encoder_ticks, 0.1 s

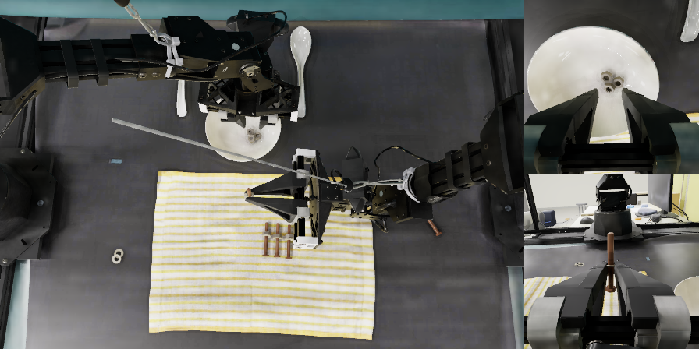R joints -1 33 42 -1 -82 3, 2 24 99, 0 99 12, 100 1 -4, 4. L joints 19 25 -2 -1 66 -66, 145 34 54, -1 -2 -100, -10 -100 2, 22. Camera -162 6 797, 27 1 -96, 2 -100 -1
2042,2424,2522,2041,1117,2077,4,2260,2337,2028,2041,2795,1301,22

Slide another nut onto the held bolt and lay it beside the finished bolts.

2042,2424,2522,2041,1117,2077,0,2262,2335,2046,2045,2783,1023,22
